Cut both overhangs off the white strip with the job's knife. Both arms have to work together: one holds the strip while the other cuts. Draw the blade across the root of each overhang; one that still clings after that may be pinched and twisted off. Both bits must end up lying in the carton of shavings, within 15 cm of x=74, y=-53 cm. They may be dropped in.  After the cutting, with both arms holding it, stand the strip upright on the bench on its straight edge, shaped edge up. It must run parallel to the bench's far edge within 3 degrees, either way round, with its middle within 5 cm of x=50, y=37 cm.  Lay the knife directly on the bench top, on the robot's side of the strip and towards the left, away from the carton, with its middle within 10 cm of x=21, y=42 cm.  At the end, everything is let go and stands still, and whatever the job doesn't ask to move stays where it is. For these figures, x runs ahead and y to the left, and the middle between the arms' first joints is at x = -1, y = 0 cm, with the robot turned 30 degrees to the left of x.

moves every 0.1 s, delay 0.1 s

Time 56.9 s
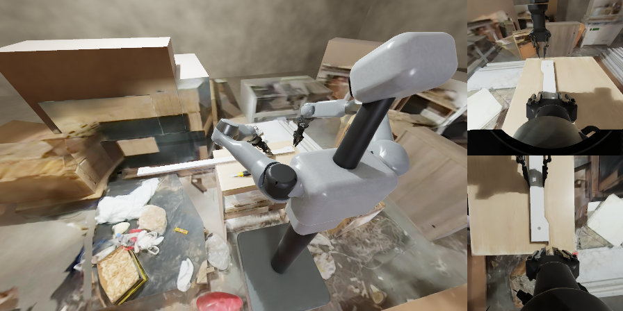C543 R622718505493600500480499598025e670596436 L578718487567572516524499403044e489617408

R491504497
R493502498
R496502499
R498501500499500500475
R500501500499500499475
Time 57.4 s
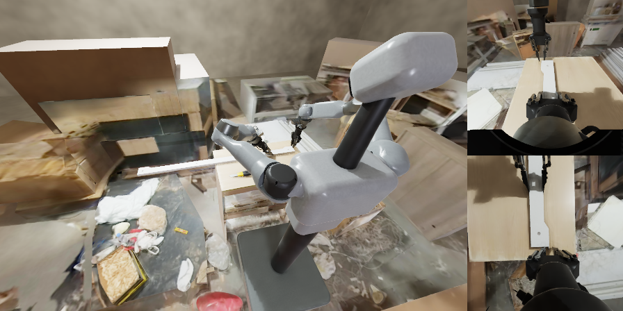C543 R619719504492600499480499598020e669597437 L578718487567572516524499403044e489617408

R500500501500500500484
hold
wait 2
R501500500500492499499
R501500500501484498499
R501500500501481497499
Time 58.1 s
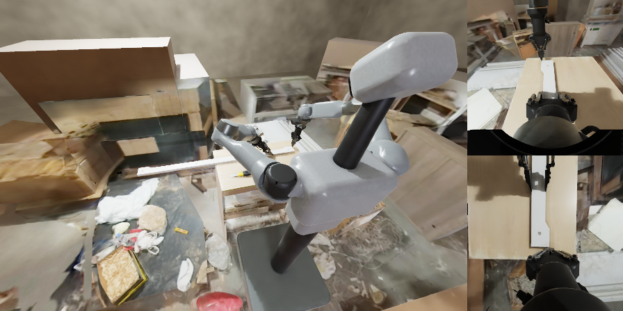C543 R618719504493600499473499596001e668597437 L578718487567572516524499403044e489617408

R501500500501480497499
R501500501501480497499
R502500501502481497499
R502500501502481497499
R502500501502480497499
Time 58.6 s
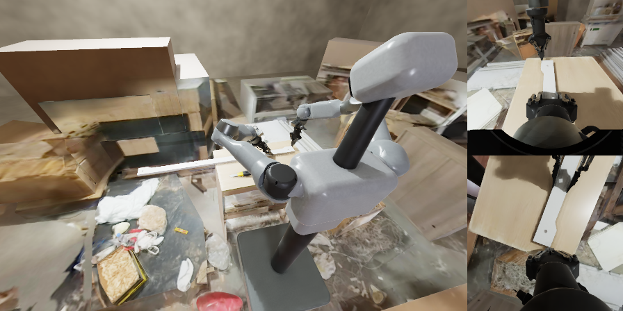C543 R618719504497600499441499581002e665595438 L578718487567572516524499403044e489617408

R501500501502480497499
R501500501502480497499
R501500501503480498498
R501500501503480498498e504499499
R501500500502481498498e505500499
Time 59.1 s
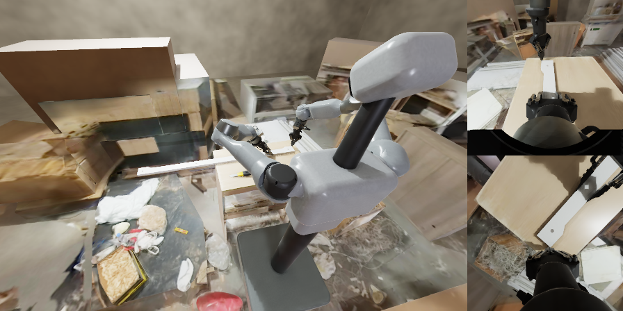C543 R619719504500600503416499554002e664593437 L578718487567572516524499403044e489617408

R501501500502481499498
R501501500502481499498
R501501500503481499498
R502501500503481499498
R502501500503481499499
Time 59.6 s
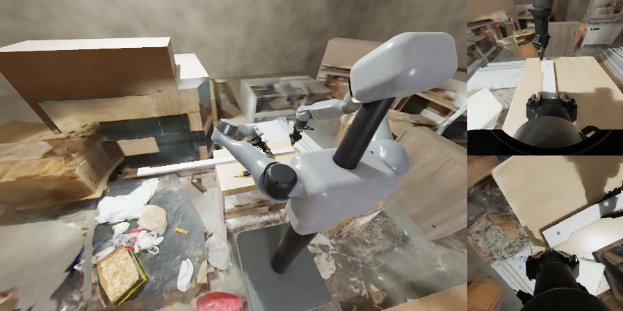C543 R618719505500600508402498522002e667592437 L578718487567572516524499403044e489617408

R502501500503481499499
R502501500502481499499
R503501500502481500499
R503501500503481500499
R503500504502489500499
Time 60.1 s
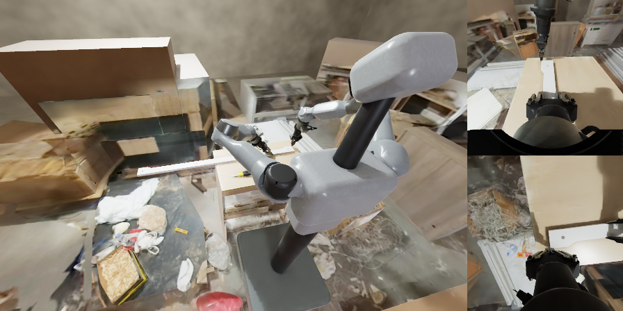C543 R618719504497599512401499486002e669591435 L578718487567572516524499403044e489617408

R502498507
R501496511
R501495515e486494503
R501495514e486492502
R502489517 L502500497
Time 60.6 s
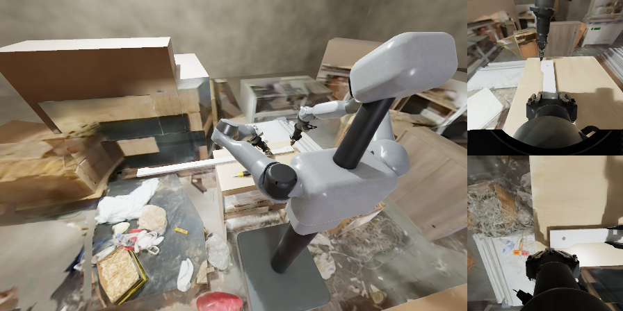C543 R617719505495599511402497480002e669591435 L577718488567572517525499403044e489617408

R501484521 L502500496
R501486520503501499498 L502500496
R502490517503501499498 L503502495
R502497505 L500500501
R501499502
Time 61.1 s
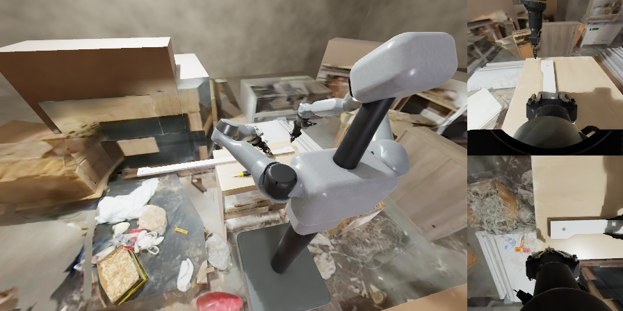C543 R617715511496599512402499480002e665589436 L578718486567572515524499403044e489617408

hold
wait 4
R504495501
R508491502
R521480504501501500499
R533473504501502499499
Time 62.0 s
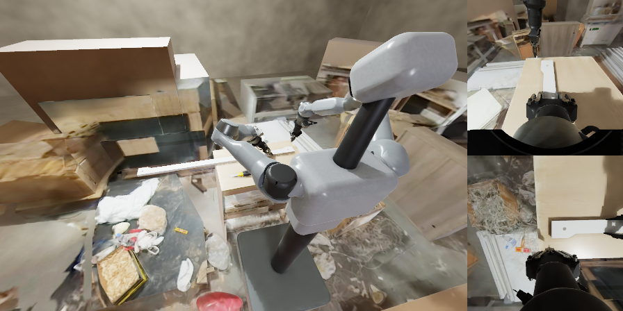C543 R619713511496599512402498480002e665587435 L578718486567572515524499403044e489617408

R548478501503504495499
R557486497504506492499
R558496489502508493499
R559498488502508494499
R558499488503508494499 L500498502
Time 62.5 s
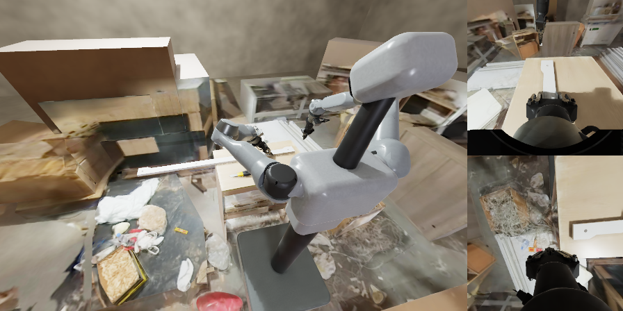C543 R643707509506599516401508489002e668575429 L578718486567572515524499403044e489617408

R559499487503508494499 L500495502
R558501487502508494499 L508492503501499499490
R558502488502508493499 L515490506501499498490
R558504488503508493499 L526490509
R557506487503507494499 L533492512
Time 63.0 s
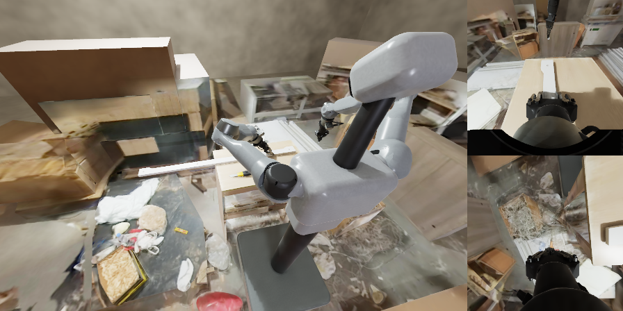C543 R671707504521596518402520502002e678572423 L581717486567572515524498403044e490617409

R557509487502507495499 L535494512
R557510488502508495499 L533495513
R557513488502507495499 L532494513
R556515488502507495499 L532494513
R555518487502507495499 L533494514
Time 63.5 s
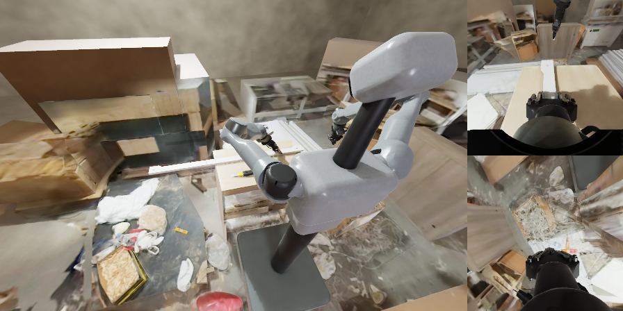C543 R699712499532593520406530514002e687574419 L597717489568572515524498403044e500619415

R556520488501506495499e528522493 L533494514
R556522487501506495499e531526492 L533493514
R554525488502507497499 L532493514
R552525488502506496499 L532494514
R555524488501506495499 L532494514
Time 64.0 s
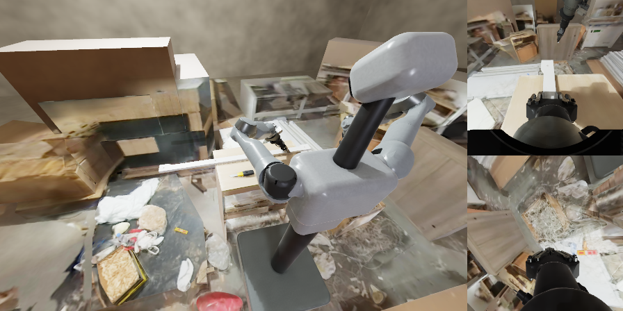C543 R725721494542588519411538524002e697584416 L612717493568572515523498403044e511621419

R555524487501506496499e522529493 L522498511e516511504
R556524488501506496499e523531492 L511502509501499500490e510510502
R554525486502507496499 L502502508
R554525487502506496499 L501501506500499501490
R552523488501506496499 L500501504
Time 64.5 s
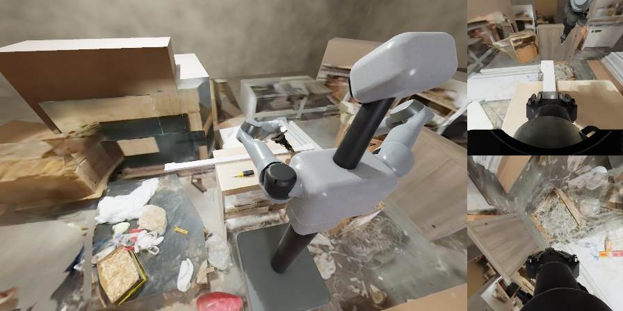C543 R752731490551584517417544534002e704596415 L620718495568572515523498403044e518625421

R552522489501506495499 L499501503
R542518491501504496499 L499501503
R535516491501503497499e504522500 L499501503
R524510494501503498499e504516499 L499501503
R516507495 L499501503
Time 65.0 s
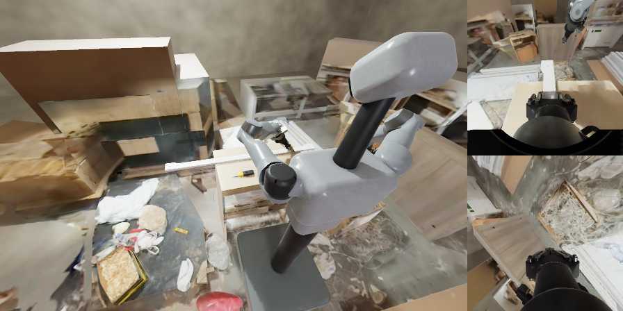C543 R772740486558580515422548540002e705607417 L620718496567572515523498403044e518625421

R507504498500501500525 L498501502
R503502498500501500525 L498501502e497504499
R500501499500500500520 L499501502
R500501500500500500505 L499500503
L499500502
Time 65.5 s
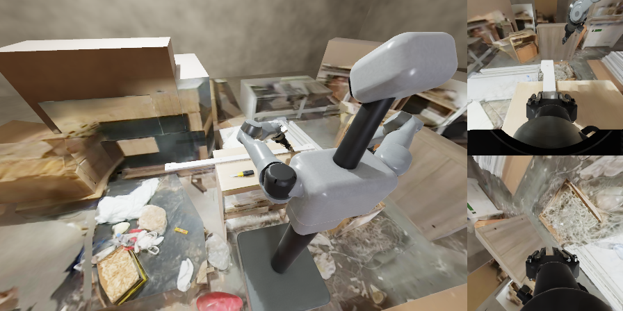C543 R775741485559580514423549541025e705609417 L620718496567573515523498403044e518626421

L499500503
L499500503
L499500503
L499500503
L499500503
L499500503
L498500503
L498500502
L499501502
L499501503
R494497501501501501500 L499500503501499500532
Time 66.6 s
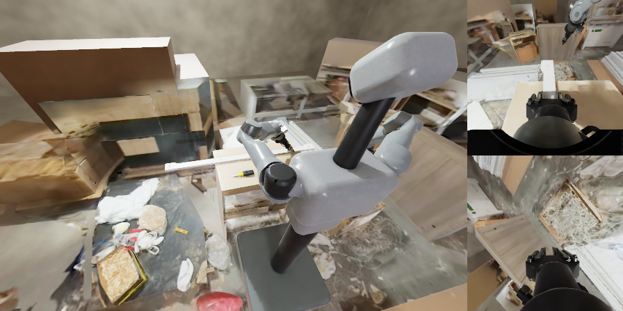C543 R775741485559580514423549541025e705609417 L620718496567573515523498403044e518626421

R488494503500502502500 L499500503501499500532
R474488507500505505507 L494496501500499500529
R463482510500508507507 L489490501500499500511
R451477517501509509511 L476478500
R447475518501509509507 L468469496
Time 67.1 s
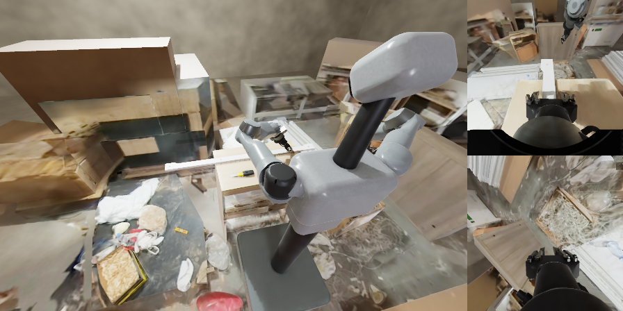C543 R764737486553584508424544549032e705605417 L617717494567573515523498403075e514624420

R445474518501509509510 L457469494501499501500
R445474518501509510507 L454473491500499502500
R446473518501509510510 L449485489499499504500
R447473517500509509507 L446493489499499505500e465488481
R448473518500509509510 L445498489499500506500e468491480
